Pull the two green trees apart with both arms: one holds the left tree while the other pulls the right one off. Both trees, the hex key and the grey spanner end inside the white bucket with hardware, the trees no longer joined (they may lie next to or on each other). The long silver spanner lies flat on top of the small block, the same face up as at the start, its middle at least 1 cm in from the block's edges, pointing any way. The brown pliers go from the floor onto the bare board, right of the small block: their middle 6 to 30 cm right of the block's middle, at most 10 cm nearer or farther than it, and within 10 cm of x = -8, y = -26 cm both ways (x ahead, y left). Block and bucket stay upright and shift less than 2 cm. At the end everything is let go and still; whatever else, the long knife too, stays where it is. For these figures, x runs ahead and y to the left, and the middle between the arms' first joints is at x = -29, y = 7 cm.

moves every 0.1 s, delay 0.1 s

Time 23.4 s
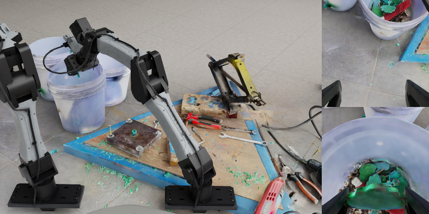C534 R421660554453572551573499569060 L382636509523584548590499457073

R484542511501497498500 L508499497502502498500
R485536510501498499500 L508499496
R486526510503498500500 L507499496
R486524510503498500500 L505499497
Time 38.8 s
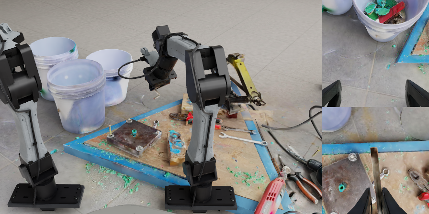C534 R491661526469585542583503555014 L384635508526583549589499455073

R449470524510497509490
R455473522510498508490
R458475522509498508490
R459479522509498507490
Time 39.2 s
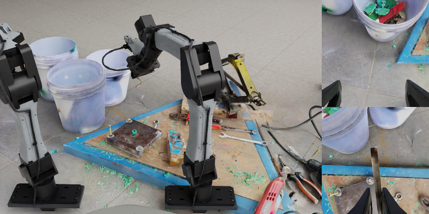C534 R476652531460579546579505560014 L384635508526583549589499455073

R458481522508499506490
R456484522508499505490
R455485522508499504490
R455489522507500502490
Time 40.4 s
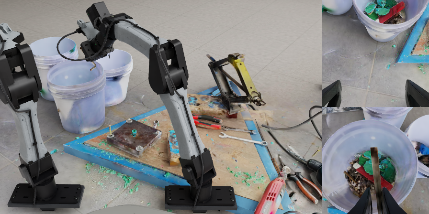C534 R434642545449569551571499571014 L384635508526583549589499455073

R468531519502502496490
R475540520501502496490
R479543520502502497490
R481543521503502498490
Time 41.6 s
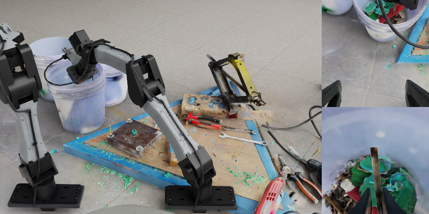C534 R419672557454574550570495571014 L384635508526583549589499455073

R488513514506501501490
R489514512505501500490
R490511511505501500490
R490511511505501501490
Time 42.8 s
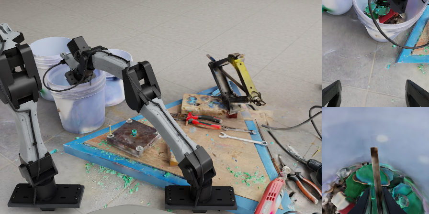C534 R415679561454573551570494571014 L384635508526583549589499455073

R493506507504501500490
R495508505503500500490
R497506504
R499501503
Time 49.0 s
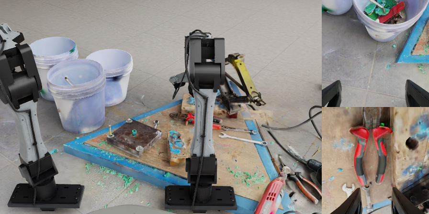C534 R540680531514598511525485596034 L384635508526583549589499455073

R544532481485494485500
R532527483487495489500
R528525483487495490500
R525523485488496491500
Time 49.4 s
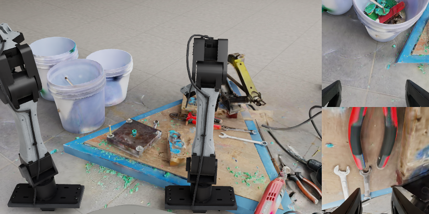C534 R551685528526596505520489597034 L384635508526583549589499455073

R525524484488496492500
R522524482487497493500
R515520483488498495500
R512519484489498496500
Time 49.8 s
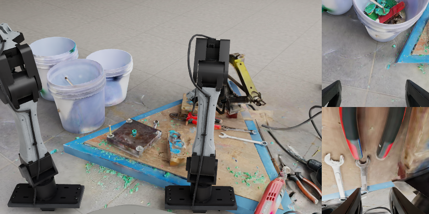C534 R557688527532595503517491598034 L384635508526583549589499455073

R511518484489498496500
R512519482489498496500
R512520482489499496500
R511520482489499497500
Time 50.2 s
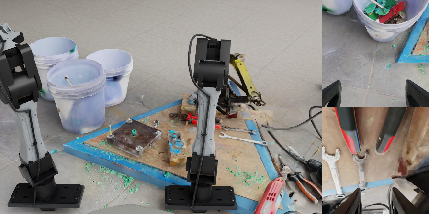C534 R561689527536593503515492599034 L384635508526583549589499455073

R511519483489499497500
R509519483489499497500
R506518483489499498500
R503517483489499499500
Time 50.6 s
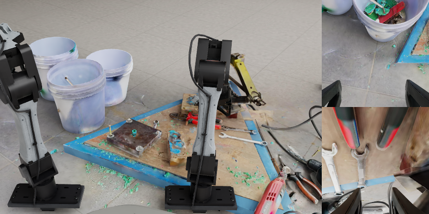C534 R563690527538592502514492599034 L384635508526583549589499455073

R502516483490499500500
R502516483490500500500
R502516483490500500500
R502514485491500500500
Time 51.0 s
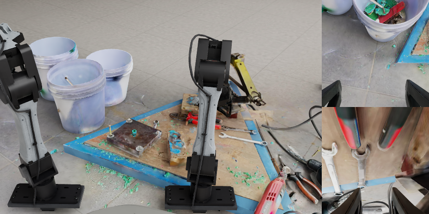C534 R564691527539592501513493599034 L384635508526583549589499455073

R500509488493500500500
R500503492496500500500
R500499496
R500499498
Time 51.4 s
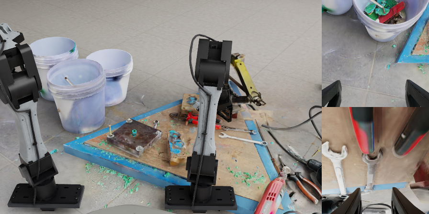C534 R564694523539592495513500599034 L384635508526583549589499455073

hold
hold
hold
hold
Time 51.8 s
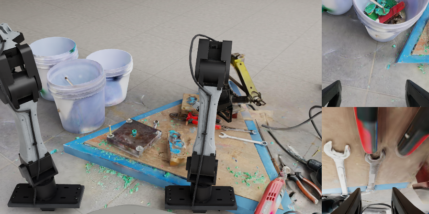C534 R564694523539592494513501599034 L384635508526583549589499455073

R502508498
R505517496501501500500
R507526496
R508529501
R506525507503500499500
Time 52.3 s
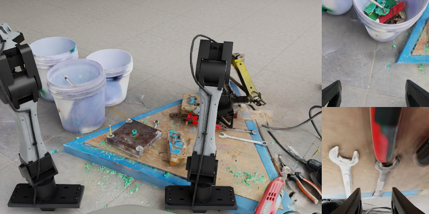C534 R565699519538592491514504599034 L384635508526583549589499455073

R505521509504500499500
R503512510504499499500
R502509508503500500500
R500509506
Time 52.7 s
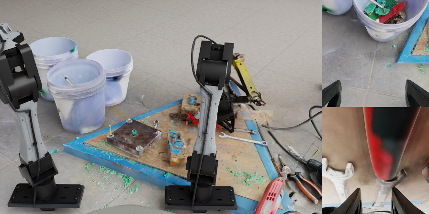C534 R567703519539591491514503599034 L384635508526583549589499455073

R500509505
R499509505502500501491
R499509504502500501491
R499508503501500502482
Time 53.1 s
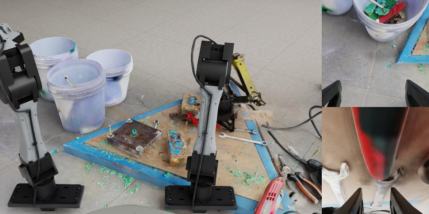C534 R567704520540591492514502599031 L384635508526583549589499455073

R498508500500500502483
R498508498499500502486
R497508495497500502490
R496506495497500503494
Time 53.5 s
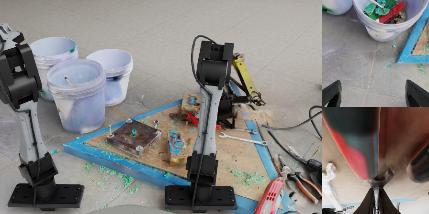C534 R568704522542591496514498599007 L384635508526583549589499455073

R496506494497500503500
R496506494497500503500
R495506494497500503500
R495500494497500503500
R495493494497500503500
R492479494497500503500
R488465494497500503500
R487458497
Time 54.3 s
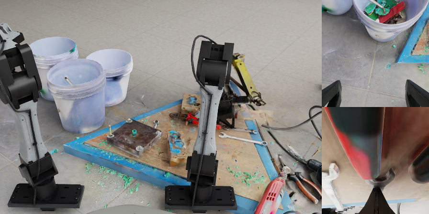C534 R567703521540591494514501599000 L384635508526583549589499455073

R489454502
R491461503503500500500
R493467503504501499500
R495474503505501499500
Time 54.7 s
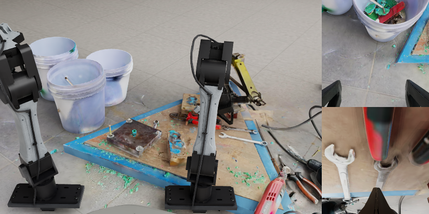C534 R565698520538592490514505599000 L384635508526583549589499455073

R496476504505501499500
R496476506506501498500
R497476507506501498500
R498478507506500498500
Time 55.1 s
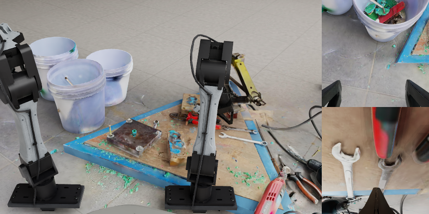C534 R565696520538592489514506599000 L384635508526583549589499455073

R500485505504500499500
R500494501
hold
R501502500
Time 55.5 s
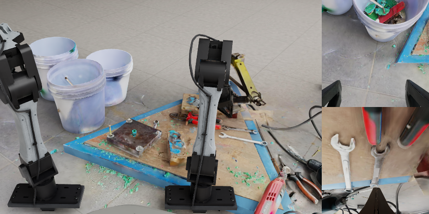C534 R564691521539592494515501599000 L384635508526583549589499455073

R501502500
R501502501
R501502501
R501502501
R501502501
R501503500
R500503500
R500503500
R500503500500500500536
R500502500500500500536
R500502500500500500525
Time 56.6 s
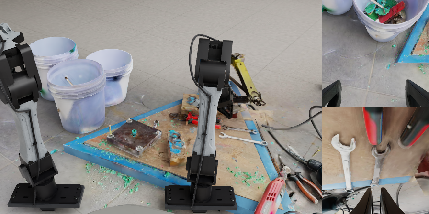C534 R564691521539592493515501599023 L384635508526583549589499455073

hold
hold
hold
R503508500500503500500
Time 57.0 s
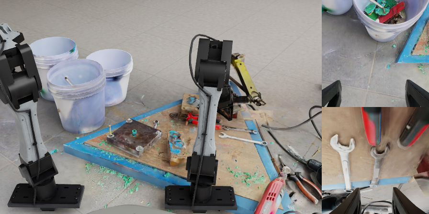C534 R564691521539592494515501599036 L384635508526583549589499455073

R505515501500505500500
R507523501500506500500
R507524501500506500500
R507522500500506499500
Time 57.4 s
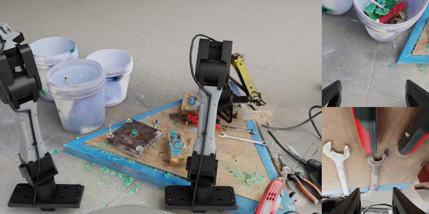C534 R564696522538592492516502599036 L384635508526583549589499455073

R507514499501505499500
R506512498501504499500
R506510496
R506511496
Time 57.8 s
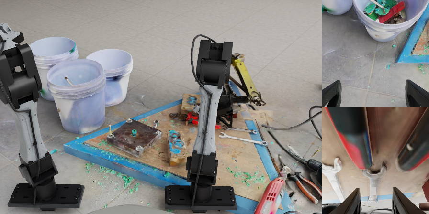C534 R566700523538592492519501598036 L384635508526583549589499455073

R505512496
R504509496
R504509496
R505509496
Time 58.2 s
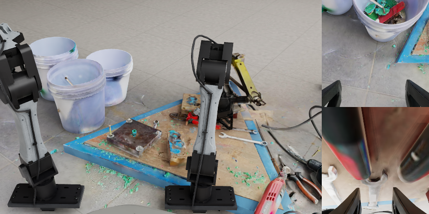C534 R566703523538592492520501598036 L384635508526583549589499455073

R505509496
R505507495
R504505495
R503503495
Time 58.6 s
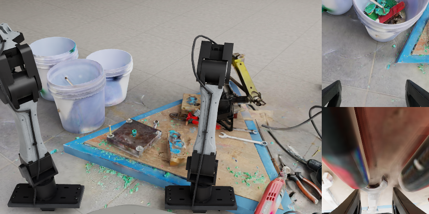C534 R567705523539592492520500598036 L384635508526583549589499455073

R503503495
R503503495
R503503494
R502503494
R502503494
R501503495
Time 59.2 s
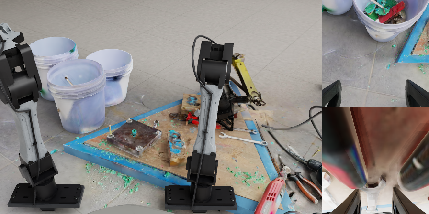C534 R567705523539592492520499598036 L384635508526583549589499455073

R501503495
R500503495
R500503495
R499503495
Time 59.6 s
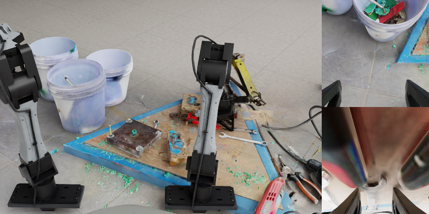C534 R568705523540591492521499598036 L384635508526583549589499455073

R499503495
R499503495
R499503495
R499502495
R499503495
R499502495498500502494
R499501495498500502494
R499501495498500502482
R497501496498500502482
R496501497498499502484
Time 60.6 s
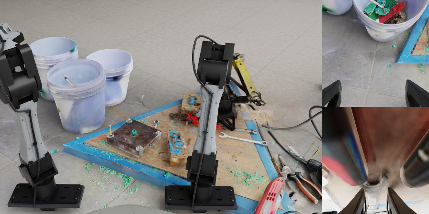C534 R568705523540591492522499598021 L384635508526583549589499455073

R495501497498499502488
R495500497498499502492
R496500497498499502493
R496500497498499501493
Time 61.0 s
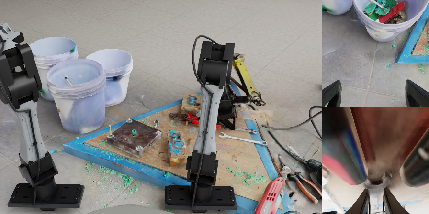C534 R569705523540591492522499598017 L384635508526583549589499455073

R496500497
R496500497
R497500496
R498500496
R498500497
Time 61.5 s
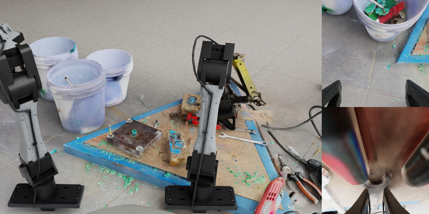C534 R568705522540591491522500598017 L384635508526583549589499455073

hold
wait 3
R500494501
R500487501
R496473502
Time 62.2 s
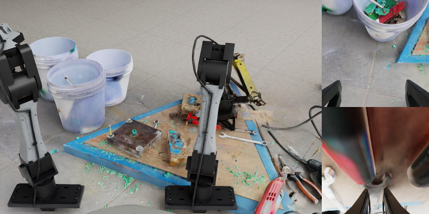C534 R568705521539592490522502598017 L384635508526583549589499455073

R494460506
R494454514506500498490
R496452521510500496490
R499460522512501496490
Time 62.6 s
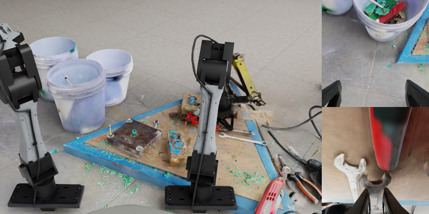C534 R565702517535592481521512597017 L384635508526583549589499455073

R503470520511501495490
R506477519511501495490
R507479521512501495490
R507479523513501495490
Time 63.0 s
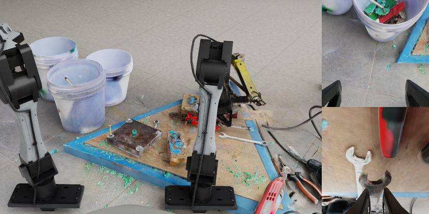C534 R563697517534592481521513597017 L384635508526583549589499455073

R507479523513501495490
R507481522512501495490
R506485518510500495490
R505493511506500496490
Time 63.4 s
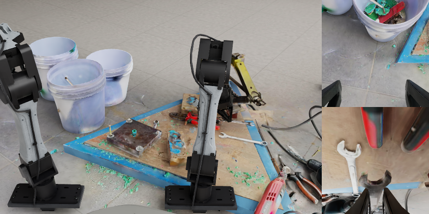C534 R564693520535593486521507597017 L384635508526583549589499455073

R503499505502500497490
R502501501
hold
R500502499
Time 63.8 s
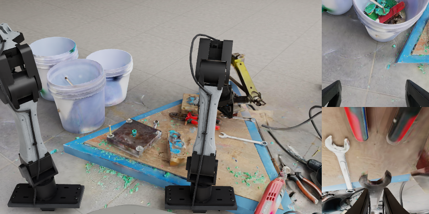C534 R565691523538592491522500598017 L384635508526583549589499455073

R500502499
R499502499
R499502499
R499502499
R500502499
R500502499
R500502499
R491497501501499503490
R482491502503498505490
R464479506508495509490
R448466509513493513490
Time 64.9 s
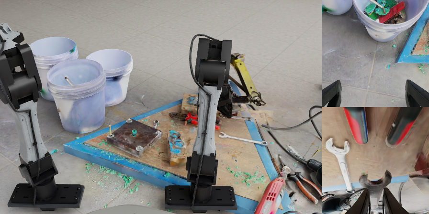C534 R563691523538592492520500598017 L384635508526583549589499455073

R438455511517492516490
R434452510518492518490
R433455510517493519490
R433458510517493520490
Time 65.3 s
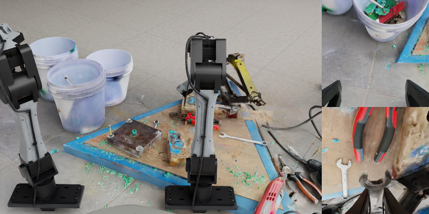C534 R545679528527596511511486598017 L384635508526583549589499455073

R433458511517493520490
R433456512517493520490
R433453513518493520490
R432452514518492521490
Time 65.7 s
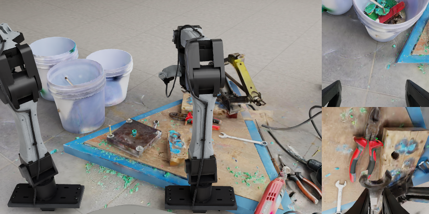C534 R526667531512595527505472596016 L384635508526583549589499455073

R435454513518492520490
R439454515518493520490
R445456516518494519490
R450458516517495518490
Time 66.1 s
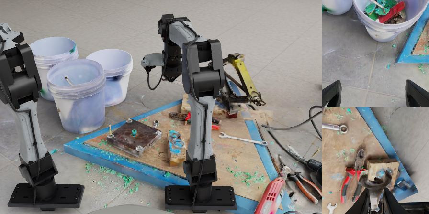C534 R507657534496591540502460592016 L384635508526583549589499455073

R452460516517495517490
R453460515517495516490
R451461516517494517490
R451461516518494517490
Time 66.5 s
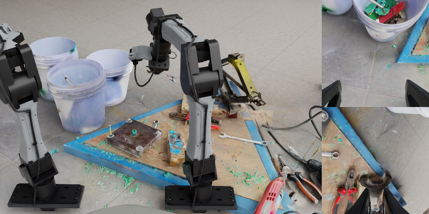C534 R496651536486587548501452588016 L384635508526583549589499455073

R449463517518494518490
R448466518518494518490
R447471518518494517490
R446476518517494517490
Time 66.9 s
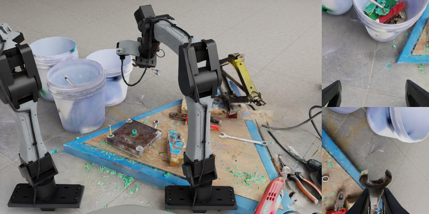C534 R483646539476579556502443582016 L384635508526583549589499455073

R446483517514495515490
R447488517512495513490
R447491518510496511490
R448491518510497510490
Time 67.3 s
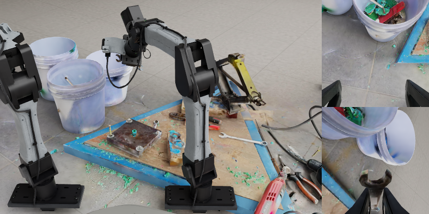C534 R467643542464569562503434575016 L384635508526583549589499455073

R449485518510498509490
R449479518510499508490
R449476518510500508490
R450479517508500507490
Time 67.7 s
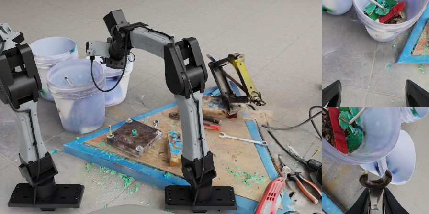C534 R454645544461568562501432574016 L384635508526583549589499455073

R452485515507501505490
R453489514505501504490
R454493512504501503490
R455495511503500503490
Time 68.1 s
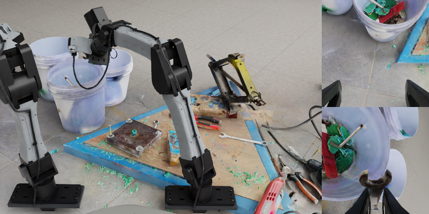C534 R438642548459563566501428570016 L384635508526583549589499455073

R458502511501500503490
R460509511499499504490
R465519511497499504490
R468527511495498505490
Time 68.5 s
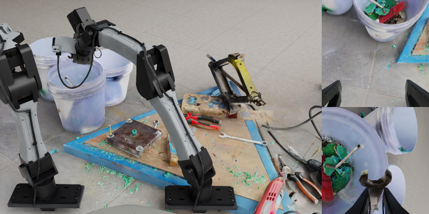C534 R424643551457562566501428569016 L384635508526583549589499455073

R473533510494497506490
R475535510493495508490
R476534510493494510490
R475531512493494511490
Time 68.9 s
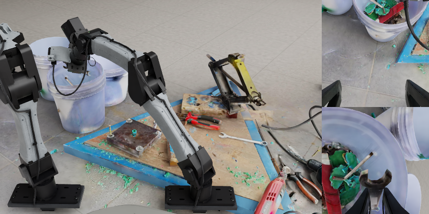C534 R417656553457568560499433575016 L384635508526583549589499455073

R478521511496495511490
R481519513496496511490
R483512513498497511490
R482509513499497511490
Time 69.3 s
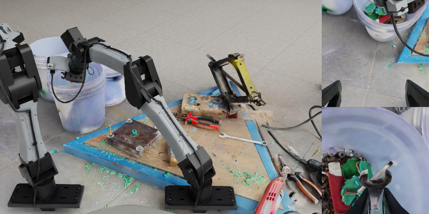C534 R414666553454571553498439579016 L384635508526583549589499455073

R483509513499497511490
R485502511500497510490
R486498511501497510490
R487495512501498510490
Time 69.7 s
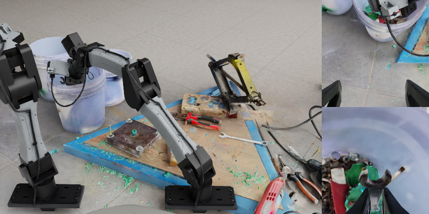C534 R412673554451572549499443582016 L384635508526583549589499455073

R486496512501498510490
R487499512501498509490
R488503511500498508490
R488504509500497508490
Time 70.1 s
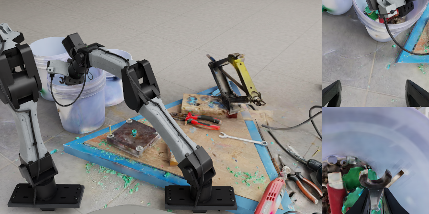C534 R410673556449571549500443582016 L384635508526583549589499455073

R488505508500497508490
R489504506500497507490
R489505506500497507490
R490505506500497506490
